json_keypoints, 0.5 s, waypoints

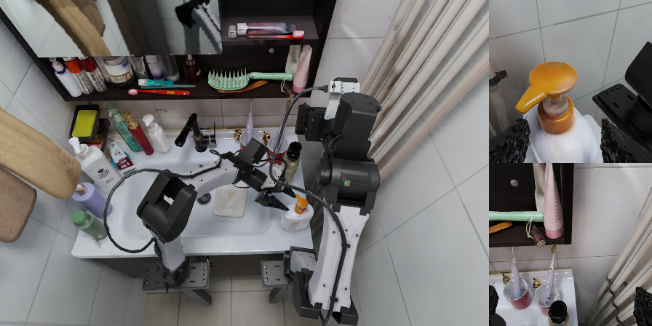R 265 -222 483, 93 -8 -37, -9 -100 0, 94. L 177 -169 174, -49 -82 -31, -86 52 -1, 49. Camera -160 -32 946, 53 -1 -85, -2 -100 -1
{"right": {"points": [153.8, -211.6, 527.1, 269.9, -164.8, 482.8, 259.7, -278.3, 482.6]}, "left": {"points": [236.1, -70.9, 211.1, 147.9, -151.0, 173.6, 207.0, -186.7, 174.5]}}

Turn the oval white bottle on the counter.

{"right": {"points": [153.8, -211.6, 527.0, 270.0, -164.7, 482.9, 259.8, -278.3, 482.7]}, "left": {"points": [219.2, -103.5, 191.5, 133.5, -185.6, 152.0, 194.8, -220.0, 153.2]}}
